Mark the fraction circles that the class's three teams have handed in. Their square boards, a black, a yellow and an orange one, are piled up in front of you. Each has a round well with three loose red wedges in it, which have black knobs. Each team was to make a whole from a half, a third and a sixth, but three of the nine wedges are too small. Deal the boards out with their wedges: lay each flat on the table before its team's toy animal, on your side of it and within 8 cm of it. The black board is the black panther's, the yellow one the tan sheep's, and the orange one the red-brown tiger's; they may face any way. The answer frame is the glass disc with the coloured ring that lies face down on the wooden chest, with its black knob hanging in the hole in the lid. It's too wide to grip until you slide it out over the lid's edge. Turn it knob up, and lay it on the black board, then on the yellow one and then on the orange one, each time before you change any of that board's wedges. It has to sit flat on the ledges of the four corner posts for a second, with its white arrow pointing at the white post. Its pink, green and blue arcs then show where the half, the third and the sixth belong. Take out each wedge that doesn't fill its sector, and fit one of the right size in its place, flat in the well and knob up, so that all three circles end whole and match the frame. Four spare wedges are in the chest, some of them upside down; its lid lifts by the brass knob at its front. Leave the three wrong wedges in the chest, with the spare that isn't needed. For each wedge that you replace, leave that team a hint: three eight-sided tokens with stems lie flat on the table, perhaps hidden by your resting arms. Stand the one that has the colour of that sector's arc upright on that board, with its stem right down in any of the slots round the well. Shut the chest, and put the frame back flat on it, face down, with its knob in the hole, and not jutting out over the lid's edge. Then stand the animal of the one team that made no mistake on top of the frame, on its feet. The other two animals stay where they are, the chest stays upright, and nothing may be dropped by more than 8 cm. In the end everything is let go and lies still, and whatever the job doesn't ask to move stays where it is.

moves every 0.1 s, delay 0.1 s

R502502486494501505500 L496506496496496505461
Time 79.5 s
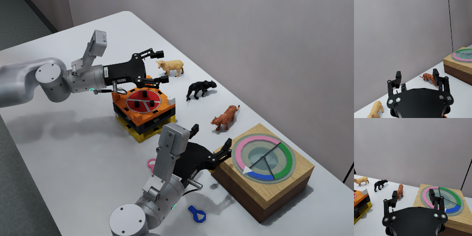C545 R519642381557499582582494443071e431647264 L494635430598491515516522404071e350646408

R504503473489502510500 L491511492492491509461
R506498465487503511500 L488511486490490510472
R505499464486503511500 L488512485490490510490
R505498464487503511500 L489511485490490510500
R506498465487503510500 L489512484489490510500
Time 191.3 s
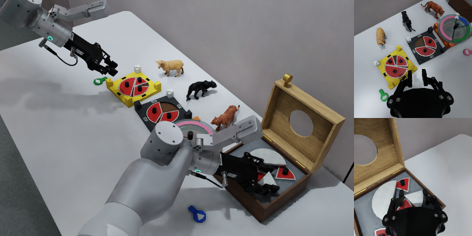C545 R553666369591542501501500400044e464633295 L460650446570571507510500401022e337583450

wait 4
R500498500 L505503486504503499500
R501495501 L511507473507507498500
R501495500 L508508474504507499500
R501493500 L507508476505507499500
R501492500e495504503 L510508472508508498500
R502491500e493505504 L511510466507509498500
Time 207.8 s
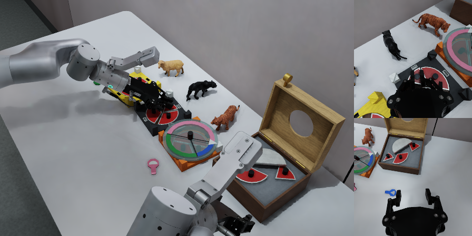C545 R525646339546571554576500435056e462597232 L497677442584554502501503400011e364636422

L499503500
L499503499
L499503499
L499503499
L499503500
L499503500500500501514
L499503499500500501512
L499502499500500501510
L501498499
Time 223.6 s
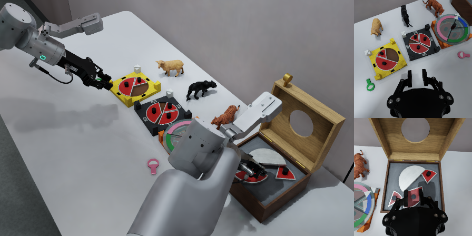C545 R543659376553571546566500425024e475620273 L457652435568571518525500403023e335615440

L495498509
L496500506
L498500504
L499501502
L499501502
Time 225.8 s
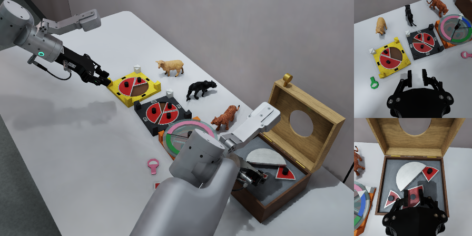C545 R543666375553571546566500425024e474621273 L455651438568571519527500404023e333614440

R498502501
R498501502
R498501502
R498501501500500500475
R499501500500500500475
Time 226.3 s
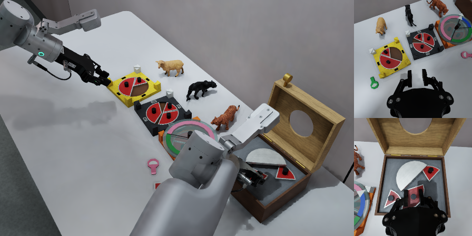C545 R543666376553571546566500425019e474621273 L455651438568571519527500404023e333614440

R499500501501500500486
R500500501501500500489
R500500500500500500489
R500500500500500500489
hold
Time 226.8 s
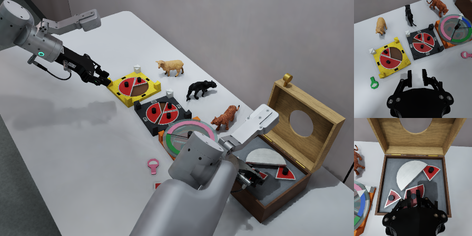C545 R543667376553571547566500425012e474622273 L455651438568571519527500404023e333614440

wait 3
R501498497
R503496495
R504494494
R504492494
R503488496
R503485497
R491476504500498499490
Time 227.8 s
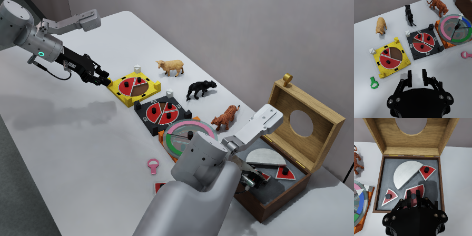C545 R544664373553571547566500425012e474621271 L455651438568571519527500404023e333614440

R480468509500496499490
R471474516501494499490
R470486516501494499490
R466496517501493500490
R475499512500495501490
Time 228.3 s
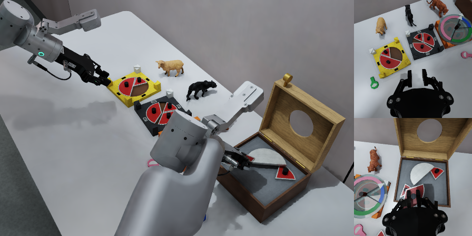C545 R532654379550570551572500430012e474620271 L455651438568571519527500404023e333614440

R474500511500495501490
R470499514500494500490e501498500
R463500517500492500490e501499501
R476499511500494499490
R477499511500495500490
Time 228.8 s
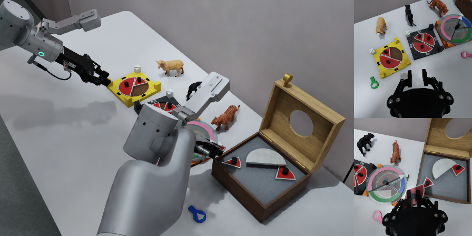C545 R518654385544571555578500438012e473621272 L455651438568571519527500404023e333614440

R470501514500494500490
R463500517500493500490
R474501511500495500490
R474500512500494500490e503497504
R470501514500494500490e503497506
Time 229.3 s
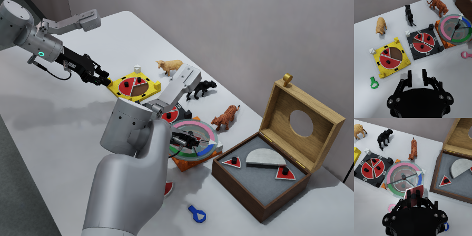C545 R505654391539571559584500445012e473623275 L455651438568571519527500404023e333614440

R466499516500493500490
R475499512500495500490
R475499512500495500490
R470499514500494500490
R463499517501492500490
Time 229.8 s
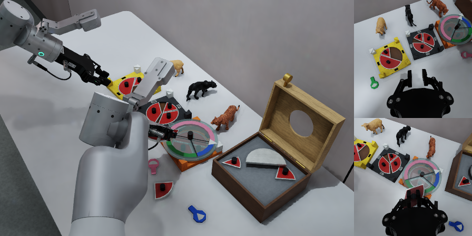C545 R491654397533571562588500453012e473624279 L455651438568571519527500404023e333614440

R475499511501494500490e503497507
R477506510500495500490e502498507
R475512512500495499490
R467516515500494500490
R478512509499496501490
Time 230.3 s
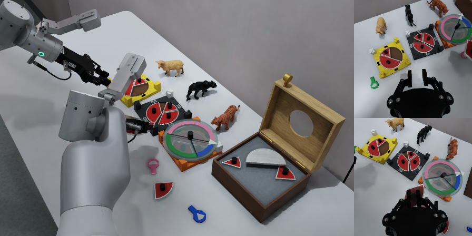C545 R477657404527570566593500463012e472625283 L455651438568571519527500404023e333614440

R488520504500497501490
R494529503
R493534500
R494526500499499500490
R496520501
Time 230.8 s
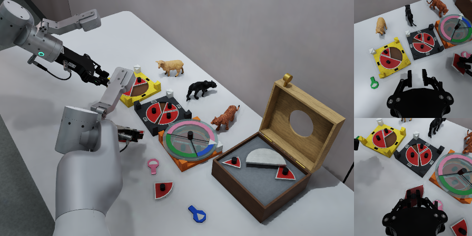C545 R472668406524570567594500466012e470628284 L455651438568571519527500404023e333614440

R499517500
R500515500
R499512500
R499510500
R499509500
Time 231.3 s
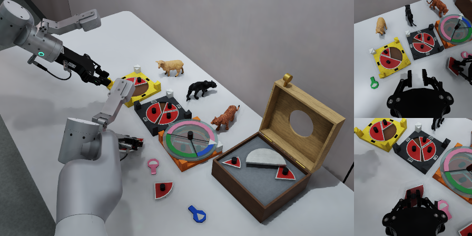C545 R471675406523570567594500467012e469629284 L455651438568571519527500404023e333614440

R499508499
R499507499
R500506500
R501506500
R500503500
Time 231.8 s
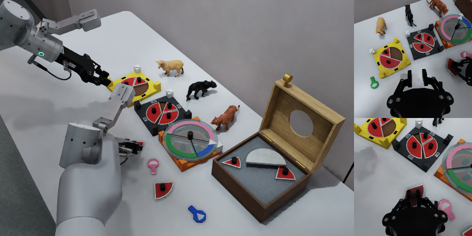C545 R471678406523570567594500467012e469629284 L455651438568571519527500404023e333614440

hold
R499501501500500500514
R499501501500500500513
R500501500500500500511
hold
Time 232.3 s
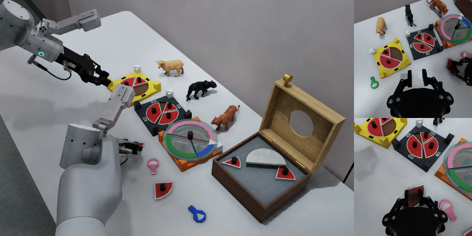C545 R471678407523570567594500467022e468629284 L455651438568571519527500404023e334614440

hold
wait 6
R500493501 L506507488500498500500
R501487502 L512515477500496500500
R501485503 L512515473
R505484497500501500500 L512514472499498500500
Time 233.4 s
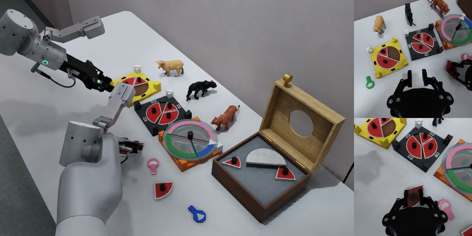C545 R471677406523571567594500467023e469629283 L458655434567571522530501405023e338619438

R508482489 L514516474500496500500
R512479485501502500500 L517520465498497500500
R509485490 L512514475
R511487486500502500500 L511514475499498500500
R515487480500503500500 L513516475500496500500
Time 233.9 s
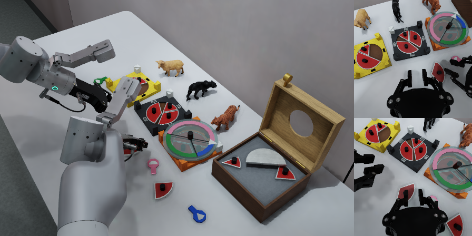C545 R475670401525571566594501465023e471626279 L464662422566571526536500407023e347629431

R520484476500504499500 L516521466499496500500
R512489484 L511514476
R514489483501503500500 L509512478499498501500
R517488477501504500500e498495478 L510512481500497500500e515515478
R521486474500505500500 L512514475499498500500e515517475
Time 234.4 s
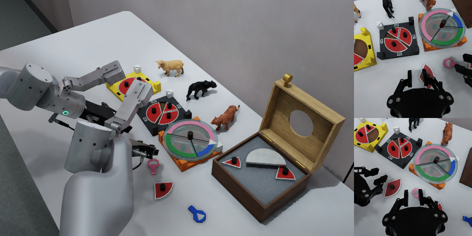C545 R484664391529571564591500459023e472623270 L470669412564570530542501409023e356636423

R519486475500504500500 L506510484
R519486477500503500500 L502504493
R515488481500503500500
R512490485
R506494492 Le499505492
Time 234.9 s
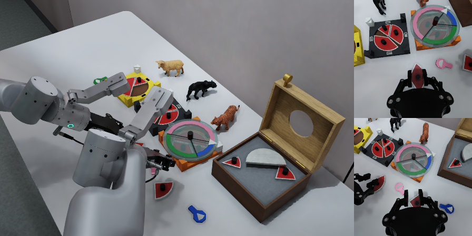C545 R493658380533571562588500453023e472618260 L472672407564571530543500410023e359640418

R505495493501501500500 Le499506491
R504495493 L500501498
R506495492500501500500
R504495494
R503495495500501500500
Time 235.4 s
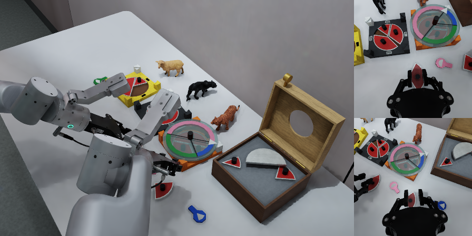C545 R496657376534571562588500452023e472615255 L472672407564571530543500410023e358641416

R504496495 Le499506490
R504496495 Le498507489
R503496495500501500500 L499501498
R501497498
hold
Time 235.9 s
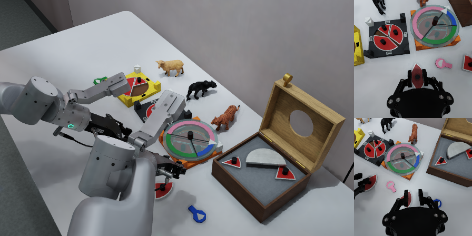C545 R498655373535571561587500450023e471614253 L472672407564571530543500410023e358643414

hold
hold
hold
hold
hold
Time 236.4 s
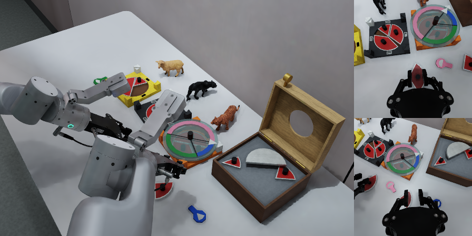C545 R498655373535571561587500450023e471614253 L472672407564571530543500410023e358643413

L500506499500499500500
L500511499
L499514498500499501500
L499511499500498501500e498506490
L500508499e498506488
L499509498
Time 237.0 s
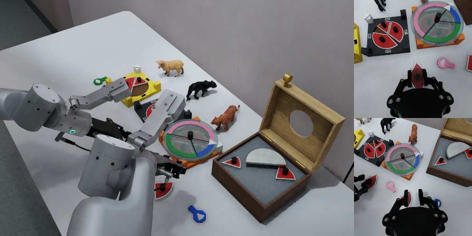C545 R498655373535571561587500450023e471614253 L472675406563571532545500411023e357644411

L499509500
L499509500
L499509501
L499506501e497503493
L499503501e498503493
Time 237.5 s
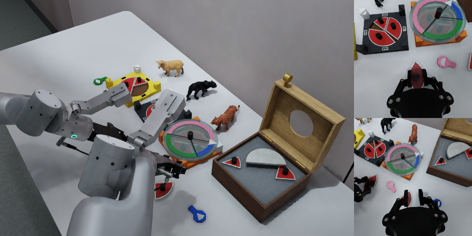C545 R498655373535571561587500450023e471614253 L472678406563571532545500411023e357645409

L499502499
hold
L500501501500500500477
L500501501500500500477
L500501501501499500486
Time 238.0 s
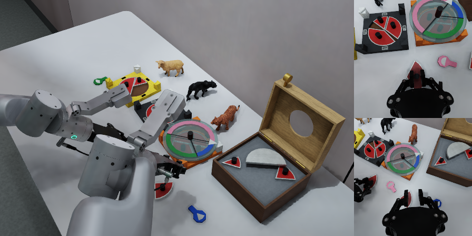C545 R498655373535571561587500450023e471614253 L472679406563571532545500411013e356646408

L499501501501499500489
L499501499500500500489
L500501499500500500489
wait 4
L500498500
L501496500
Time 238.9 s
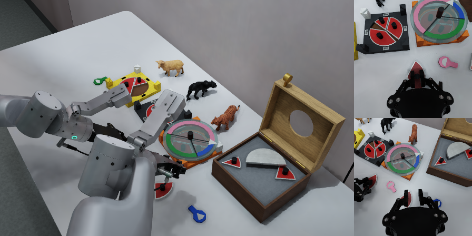C545 R498655373535571561587500450023e471614253 L472679406563570533546500411011e356646407

L501491500
L502486500
L502470505e505504488
L502457508499499498490e508506484
L503456524497493496490
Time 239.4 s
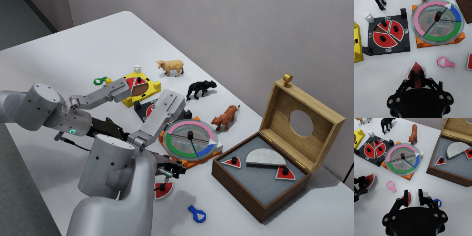C545 R498655373535571561587500450023e471614253 L472672407562572533546501411011e358646406

L504462538497490495490
L504476545498489496490
L503486542498490496490
L502494540498491497490
L502495541498491497490e504499501
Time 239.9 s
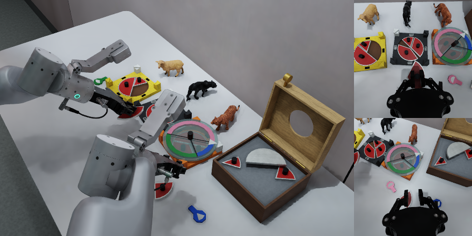C545 R498655373535571561587500450023e471614253 L472661423560570538559494419011e361647404

L502496541498490497490e506499500
L502496540497490497490
L503496540497490497490
L503495541498490496490
L502495540498491496490
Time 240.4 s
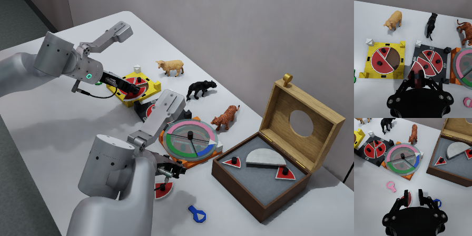C545 R498655373535571561587500450023e471614253 L473661442556570544570488430011e364645406

L501500541498491497490
L502503539498491497490e510497501
L501505535499492498490e510498498
L502502521499495498490
L501506513500497499490
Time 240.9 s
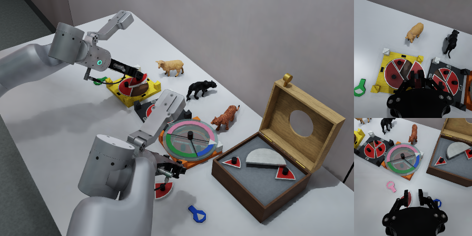C545 R498655373535571561587500450023e471614253 L473664459552570549579483441011e367644408

L502509509500498499490
L500511508
L500509507500498499490
L500506506
L499505503
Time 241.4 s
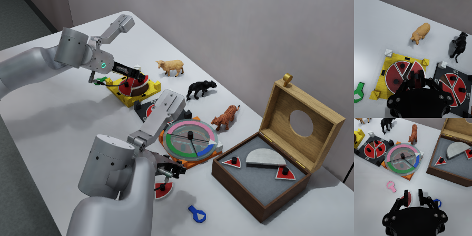C545 R498655373535571561587500450023e471614253 L474669463551570550580481444011e367644408

L499504501
L498505501
L499503501
L500503503
L502503503
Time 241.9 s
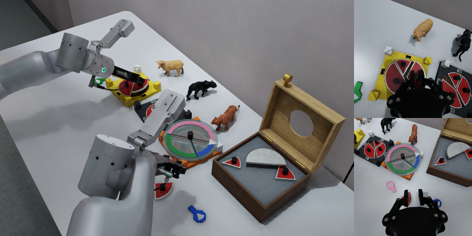C545 R498655373535571561587500450023e471614253 L474672463551570550581481444011e366644408

L501502503
L501498502
L501496503
L501496503
L501496503
L501496502
L501497502
